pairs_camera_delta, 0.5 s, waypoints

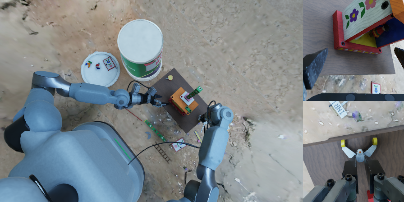R 331 103 1035, -2 11 99, -83 55 -8, 12. L 87 -4 993, 85 4 52, 43 50 -75, 91. Camera 1205, 0 -14 -99

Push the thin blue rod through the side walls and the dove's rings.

R: position x=+0 y=-2 z=-16 rotation rx=+0.0 ry=+0.0 rz=+0.1 grip=-12 | L: position x=-66 y=+2 z=+35 rotation rx=+1.3 ry=-12.1 rz=-0.4 grip=-39
